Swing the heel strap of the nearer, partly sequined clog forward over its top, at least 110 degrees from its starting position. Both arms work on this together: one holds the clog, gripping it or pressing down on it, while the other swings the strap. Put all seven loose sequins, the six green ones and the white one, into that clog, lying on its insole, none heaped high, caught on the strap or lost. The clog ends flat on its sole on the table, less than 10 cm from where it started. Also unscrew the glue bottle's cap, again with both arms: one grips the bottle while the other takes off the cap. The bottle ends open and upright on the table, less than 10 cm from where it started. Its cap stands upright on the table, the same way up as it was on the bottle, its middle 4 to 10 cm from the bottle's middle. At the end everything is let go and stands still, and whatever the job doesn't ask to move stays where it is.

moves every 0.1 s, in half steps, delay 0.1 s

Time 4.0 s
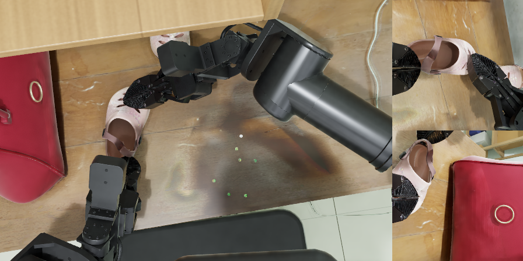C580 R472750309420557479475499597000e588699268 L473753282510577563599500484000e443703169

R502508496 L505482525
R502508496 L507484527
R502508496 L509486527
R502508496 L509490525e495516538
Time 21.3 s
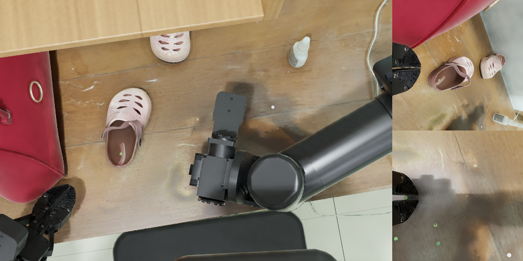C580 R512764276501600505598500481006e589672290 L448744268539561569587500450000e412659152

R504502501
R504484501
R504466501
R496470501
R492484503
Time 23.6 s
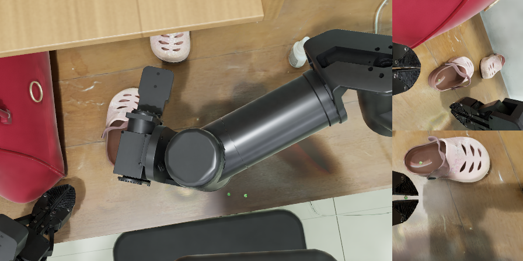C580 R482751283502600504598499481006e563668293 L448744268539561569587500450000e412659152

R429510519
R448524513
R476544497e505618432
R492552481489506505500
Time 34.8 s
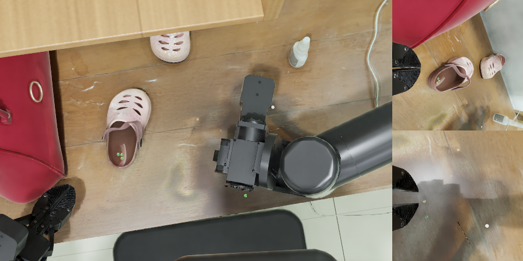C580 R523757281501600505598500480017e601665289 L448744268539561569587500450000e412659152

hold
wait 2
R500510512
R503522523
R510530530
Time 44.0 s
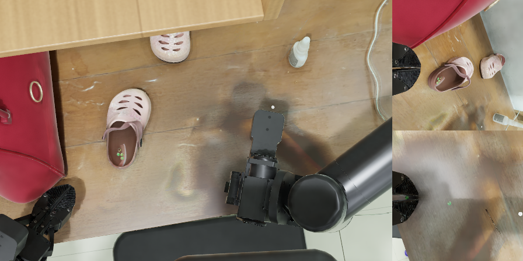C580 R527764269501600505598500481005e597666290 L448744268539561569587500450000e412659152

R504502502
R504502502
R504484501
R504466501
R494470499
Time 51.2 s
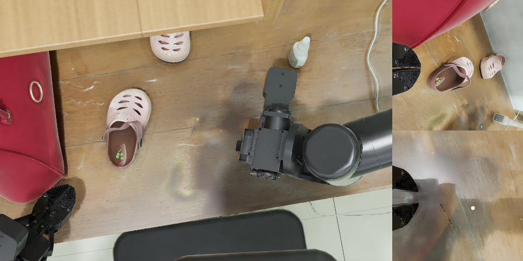C580 R532763286501600505598501480017e609662286 L448744268539561569587500450000e412659152

R502508498500500498490
R502504498500500498490
R501504496500500498493
R502504496
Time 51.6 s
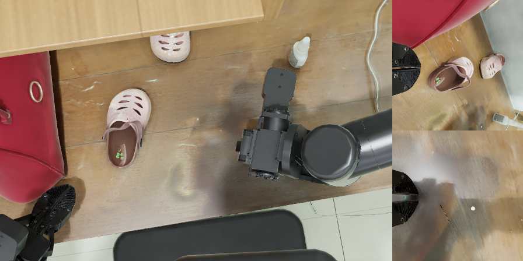C580 R532764286501600506598500480007e608663286 L448744268539561569587500450000e412659152

R502504496
R502504496
R502504498
R502486498
R502466498
R498470500
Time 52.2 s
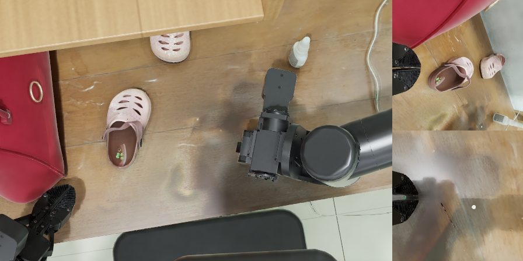C580 R533762285502600505598499480005e608663286 L448744268539561569587500450000e412659152

R496486503
hold
hold
R475490503500500502500
R449484506499500504500
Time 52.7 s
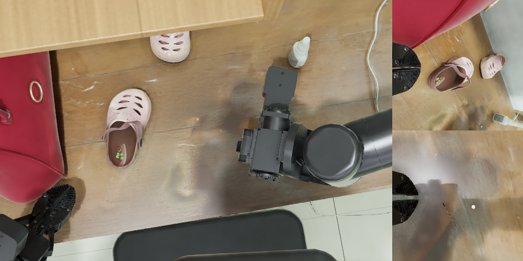C580 R532760285502600505598499480005e608661287 L448744268539561569587500450000e412659152

R422476508499498506500
R414474507499500506500
R408472508501500506500
R406472508499500506500
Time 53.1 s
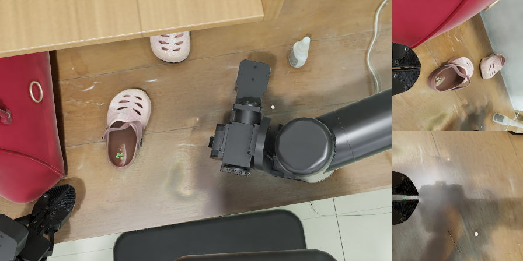C580 R518755287498600505598502480005e598663291 L448744268539561569587500450000e412659152

R406472508499500506500
R406472510501500506500
R408474506499500506500
R408474506499500508500
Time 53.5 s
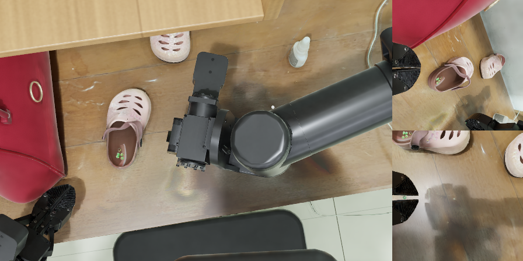C580 R499749288495600504598506481005e584664294 L448744268539561569587500450000e412659152

R406478508499500508500
R406482508499500506500
R408492508499500506500
R410500507499500506500
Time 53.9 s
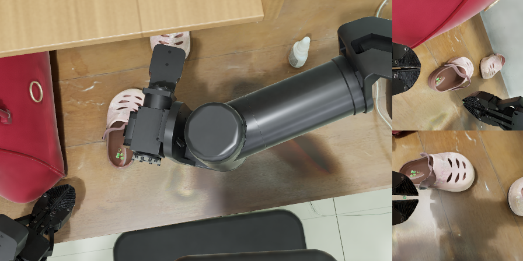C580 R481745289490599504598510481005e571665295 L448744268539561569587500450000e412659152

R437520504
R462534501
R486544500e486536484
R494544499e496538483
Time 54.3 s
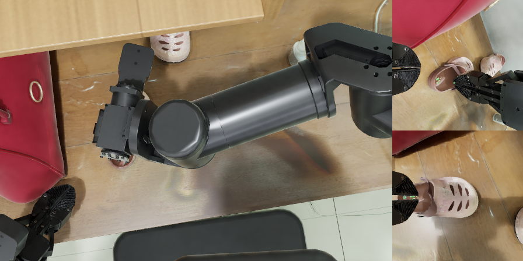C580 R470749290488599504597513481005e561667293 L448744268539561569587500450000e412659152

R501530496498502500508
R498510498500502502508
R498502498500500502507
hold
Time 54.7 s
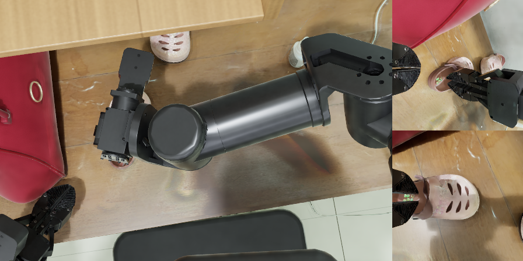C580 R470754290488599504597513480011e561672291 L448744268539561569587500450000e412659152

hold
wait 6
R500474500
R500448500
R515432510
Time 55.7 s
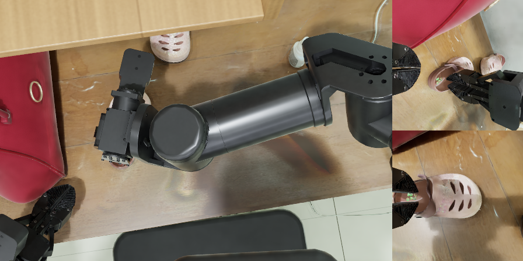C580 R470751289488599503597513480013e562671291 L448744268539561569587500450000e412659152

R534432515
R576464524
R601492527
R621516532501502494500
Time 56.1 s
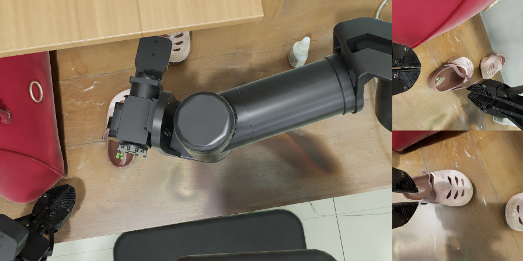C580 R480742292487599503597513481013e572666294 L448744268539561569587500450000e412659152

R619522529501500490500
R617528527503500490500
R617530529503500492500
R618532525501500492500
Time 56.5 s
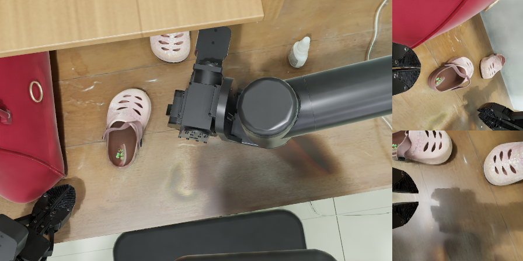C580 R504746298492600504598509481013e592664292 L448744268539561569587500450000e412659152

R619532529501502490500
R619532529501500490500
R617530529501500490500
R604526525501502492505
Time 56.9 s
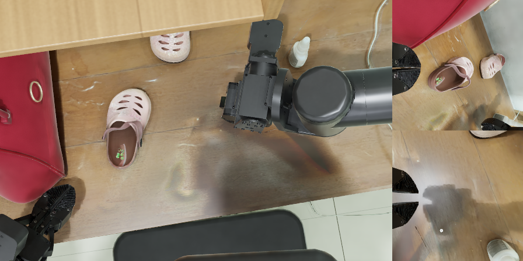C580 R527753303498600504598503481013e608660287 L448744268539561569587500450000e412659152

R586522523503502494505
R548512516
R517504508
R499500504
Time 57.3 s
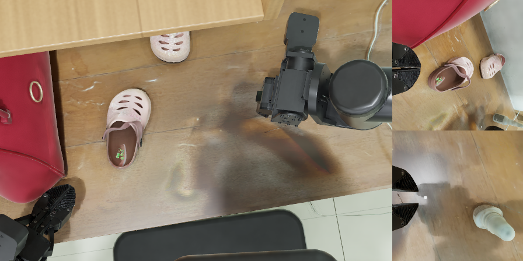C580 R541757306501600505598500480017e616658282 L448744268539561569587500450000e412659152

R499500504
hold
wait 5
R503512510
R505524521
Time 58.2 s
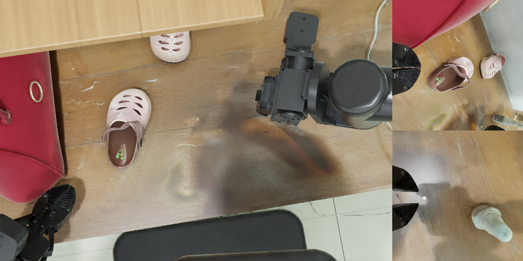C580 R540757307501600506598500481017e616658283 L448744268539561569587500450000e412659152

R509530525
R509532523
R504524513
R504514502
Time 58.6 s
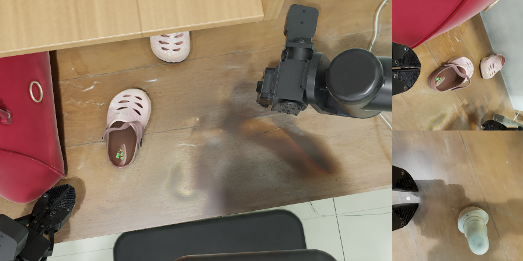C580 R541762312501600506598500480017e614659284 L448744268539561569587500450000e412659152

R501510496
R501510496
R501508494498500500490
R501504496498500500490
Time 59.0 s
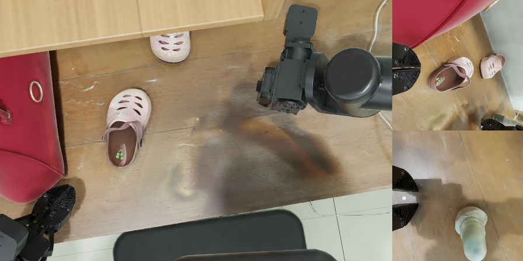C580 R542763312501600506598500480016e614660284 L448744268539561569587500450000e412659152

R501504496498500500492
R503504494
R503504494
R503504494
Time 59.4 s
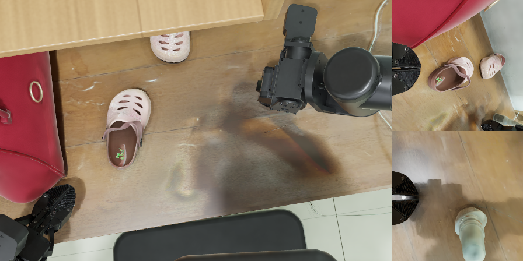C580 R541763312501600506598500480005e613660284 L448744268539561569587500450000e412659152

R503504494
R502504496
R502484496
R502466496
R498470502
R493482509
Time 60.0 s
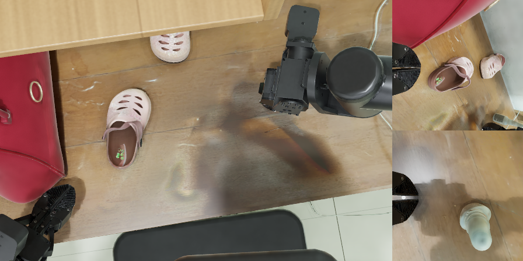C580 R542761311502600504598499480005e614659284 L448744268539561569587500450000e412659152

R497494506
R498494504
R497494506
R497494506
R498496504
hold
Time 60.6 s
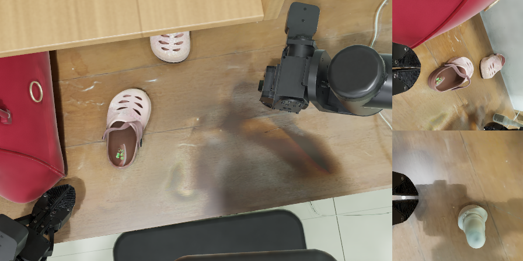C580 R542760311501600505598500480005e614658284 L448744268539561569587500450000e412659152

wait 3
R473492492500498500500
R446484483500496502500
R417476471499492506500
R410476466499492506500
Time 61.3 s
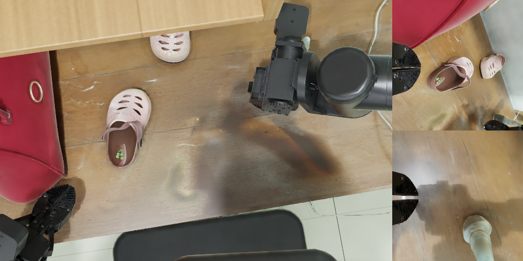C580 R535757310500600505598501482005e611659286 L448744268539561569587500450000e412659152

R406476464499490506500
R406476462499490506500
R408476464499492504500
R406476464499492504500
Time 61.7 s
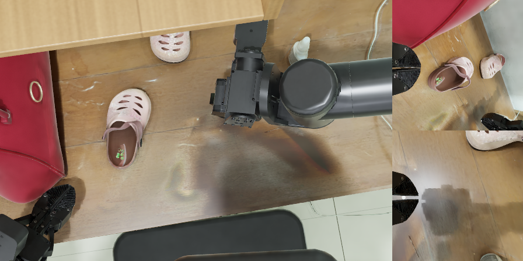C580 R517752304497600505599504487005e601661290 L448744268539561569587500450000e412659152

R404476463499492506500
R407478468499492506500
R409478468499492506500
R407478468499492504500
